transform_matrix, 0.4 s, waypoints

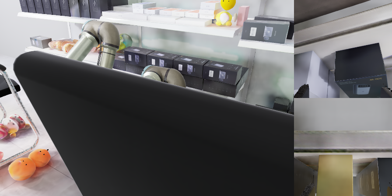R 451 -66 213, 93 0 -37, 0 100 0, 84. L 449 289 283, 69 -26 -67, 35 94 0, 84. Camera -645 -671 1012, 74 50 -45, 56 -83 0
right matrix: -0.375 -0.001 0.927 0.451 -0.001 1.000 0.001 -0.066 -0.927 -0.001 -0.375 0.213; gripper: 0.084
left matrix: -0.630 0.348 0.694 0.449 0.233 0.937 -0.259 0.289 -0.741 -0.002 -0.672 0.283; gripper: 0.084

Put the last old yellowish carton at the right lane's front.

right matrix: -0.424 0.000 0.906 0.449 -0.002 1.000 0.000 -0.050 -0.906 -0.002 -0.424 0.214; gripper: 0.085
left matrix: -0.630 0.349 0.694 0.449 0.234 0.937 -0.258 0.289 -0.740 0.000 -0.673 0.283; gripper: 0.085
